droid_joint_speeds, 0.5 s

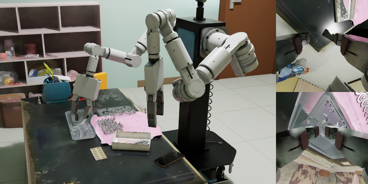R joints -44 100 85 -64 1 90 146, 720 -126 44, 33 14 -93, -65 75 -11, 31. L joints -149 -74 113 -106 -69 148 -23, 445 430 261, -7 -3 -100, -65 -75 7, 102. Camera 986 1676 887, -32 -88 -34, -94 34 0

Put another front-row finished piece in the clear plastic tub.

[0.19, -0.03, -0.09, -0.33, 0.16, 0.60, -0.32, 0.01, 0.00, 0.00, 0.00, 0.00, 0.00, 0.00, 0.00, 0.00]
